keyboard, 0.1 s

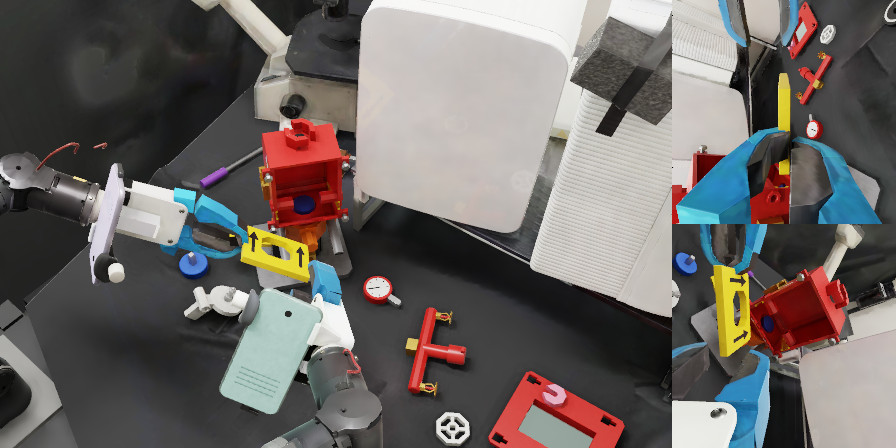R -35 883 611, -21 36 91, 38 -82 42, 36. L -132 899 699, 91 40 -9, -41 85 -33, 7. Camera 1119, 0 78 63, 100 0 0

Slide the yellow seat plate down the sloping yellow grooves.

R> x1 L> d5 f1 w2 k1 x7
